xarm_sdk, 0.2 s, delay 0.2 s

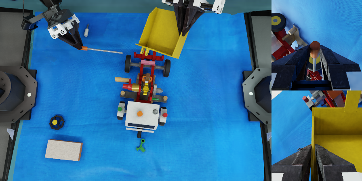R 136 -112 206, -80 21 -56, 50 75 -43, 3. L 159 213 68, -64 -42 -64, 71 -2 -70, 12. Camera -136 20 657, 23 -1 -97, 1 -100 1
right.set_servo_cartesian([135.8, -111.9, 205.6, -142.2, -45.1, 117.9])
right.set_gripper_position(36)
left.set_servo_cartesian([158.5, 213.4, 68.1, -132.6, 18.2, 107.2])
left.set_gripper_position(162)

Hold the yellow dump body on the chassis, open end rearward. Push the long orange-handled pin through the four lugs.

right.set_servo_cartesian([124.2, -100.5, 206.9, -145.0, -62.2, 130.7])
right.set_gripper_position(0)
left.set_servo_cartesian([158.5, 213.5, 68.0, -132.6, 18.2, 107.1])
left.set_gripper_position(0)
